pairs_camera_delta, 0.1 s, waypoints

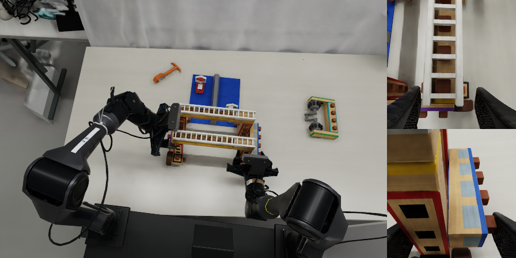R 194 88 918, 7 -61 79, 100 10 -1, 74. L -62 28 843, 51 40 76, -11 91 -41, 54. Camera 950, 2 -39 -92

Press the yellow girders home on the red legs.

R: position x=-2 y=+0 z=+0 rotation rx=-0.1 ry=-0.2 rz=-0.7 grip=-40 | L: position x=+16 y=-4 z=+2 rotation rx=+0.2 ry=-0.2 rz=-0.5 grip=+1
